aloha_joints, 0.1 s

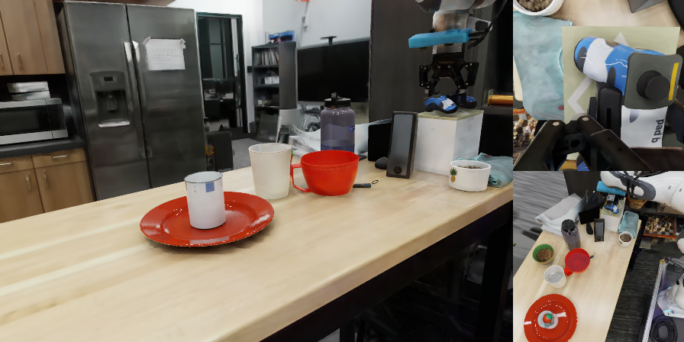R joints -16 7 -19 -93 3 101 51, 502 -334 185, -1 1 -100, 100 5 -1, 67. Camera 22 621 288, 79 -54 -28, -58 -82 -5
[-0.287, 0.128, -0.330, -1.625, 0.061, 1.758, 0.897, 0.77]

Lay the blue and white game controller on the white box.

[-0.282, 0.099, -0.329, -1.678, 0.044, 1.799, 0.897, 1.00]
